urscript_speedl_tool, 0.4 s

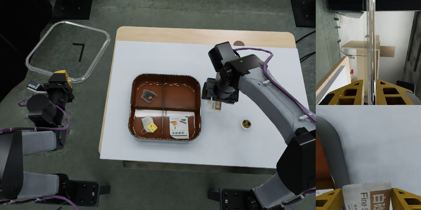R 203 701 289, 0 99 11, 99 2 -17, 48. L -326 667 360, -1 13 99, -1 -99 13, 8. Camera 800, 0 94 35, 100 0 0

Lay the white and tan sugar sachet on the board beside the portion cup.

speedl(in_tool([-0.058, 0.132, 0.119, -0.05, -0.07, -0.14]), a=5) # right
rq_move(143) # right
speedl(in_tool([0.000, 0.000, 0.000, 0.00, 0.00, 0.00]), a=5) # left
rq_move(255) # left
